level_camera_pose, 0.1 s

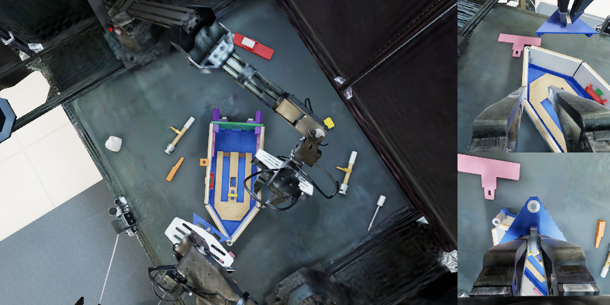R -60 709 -133, 0 100 1, -80 -1 60, 8. L 74 700 -50, -51 53 -68, -81 -4 58, 24. Camera 863, 0 100 9, 100 0 0
R485677217500600501420499560008 L519675238449553432419496558024

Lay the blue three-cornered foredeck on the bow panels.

R490676216500600501411500545000 L519674238449552431419497558024
